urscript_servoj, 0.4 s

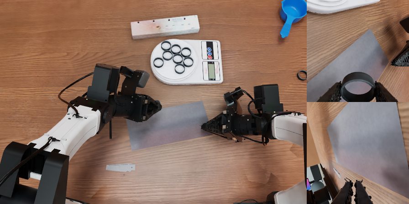R joints 3 97 30 -7 -60 22, 245 -92 40, 11 86 -51, -13 -49 -86, 0. L joints -15 92 43 -11 41 -7, 293 52 90, 18 -74 -65, -41 -66 63, 30. Camera 21 46 901, 33 1 -94, -2 -100 -1
servoj([0.0528, 1.6901, 0.5237, -0.1199, -1.0385, 0.3804]) # right
rq_move(255) # right
servoj([-0.2683, 1.6100, 0.7525, -0.1921, 0.7211, -0.1303]) # left
rq_move(168) # left

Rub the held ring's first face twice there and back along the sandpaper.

servoj([0.0384, 1.7870, 0.5003, -0.0138, -1.0146, 0.3235]) # right
servoj([-0.4274, 1.6936, 1.0157, -0.6329, 0.2719, -0.3251]) # left
rq_move(255) # left
